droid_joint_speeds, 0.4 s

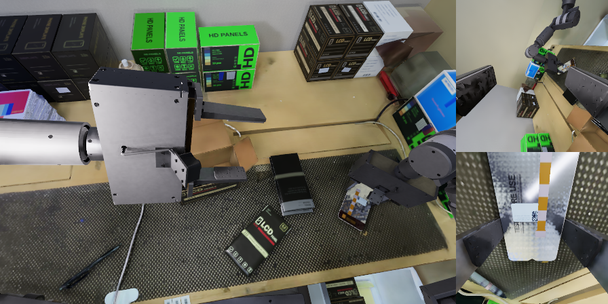R joints 159 -96 64 47 24 -113 60, 504 -336 20, 0 0 -100, 59 81 -1, 73. L joints -145 -93 108 -91 -78 80 96, 469 54 381, 6 -98 -19, -41 15 -90, 86. Camera 334 91 630, 46 -6 -89, -5 -100 4

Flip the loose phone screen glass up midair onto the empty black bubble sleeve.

[0.09, 0.00, 0.02, 0.01, 0.03, -0.10, 0.01, 0.63, -0.06, 0.00, -0.11, 0.16, -0.15, 0.04, 0.17, 0.00]
